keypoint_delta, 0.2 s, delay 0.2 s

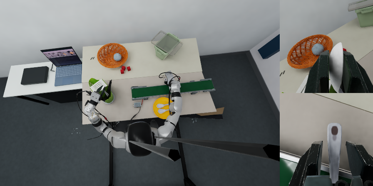R 220 914 396, -17 84 51, 93 -4 38, 29. L -254 706 263, 40 9 91, 86 31 -41, 13. Camera 987, -1 95 30, 100 1 0

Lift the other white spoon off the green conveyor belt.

R499506501527500510474502489 L506553502489494506511501495
